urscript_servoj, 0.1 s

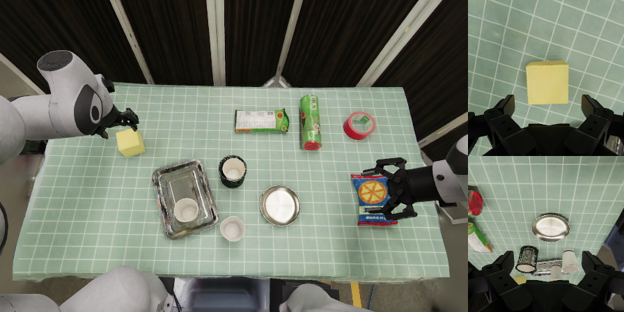R joints -4 -23 -32 -152 20 112 -1, 312 -345 239, 2 59 -81, -100 -4 -5, 85. L joints 43 10 -28 -136 8 144 -56, 488 380 132, 0 -1 -100, 36 -93 1, 85. Camera 138 -2 876, 36 1 -93, 6 -100 1
servoj([-0.0737, -0.3973, -0.5562, -2.6517, 0.3524, 1.9501, -0.0220]) # right
rq_move(1) # right
servoj([0.7544, 0.1729, -0.4815, -2.3770, 0.1320, 2.5219, -0.9808]) # left
rq_move(0) # left

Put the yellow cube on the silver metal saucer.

servoj([-0.0794, -0.3432, -0.5620, -2.6131, 0.3179, 1.9198, -0.0234]) # right
rq_move(0) # right
servoj([0.7329, 0.2334, -0.4551, -2.3518, 0.1773, 2.5525, -1.0225]) # left
